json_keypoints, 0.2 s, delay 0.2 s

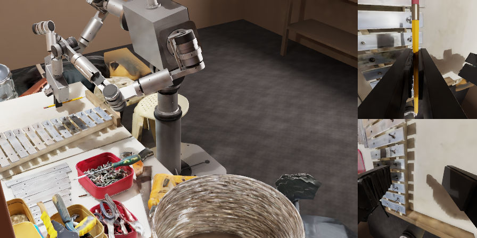R 391 -149 136, 18 46 -87, 3 -89 -46, 72. L 428 -6 153, 0 -35 -94, 1 -94 35, 6. Camera 860 1678 1080, -45 -73 -52, -85 53 0
{"right": {"points": [369.3, -203.6, 240.1, 389.6, -107.9, 156.9, 391.9, -189.5, 114.4]}, "left": {"points": [428.0, 35.8, 265.3, 427.8, -17.9, 157.2, 427.7, 6.5, 148.2]}}

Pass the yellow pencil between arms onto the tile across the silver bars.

{"right": {"points": [339.3, -117.6, 262.8, 352.9, -6.5, 199.6, 353.2, -77.8, 141.4]}, "left": {"points": [428.0, 35.8, 265.4, 427.8, -16.4, 156.7, 427.7, 4.9, 148.9]}}
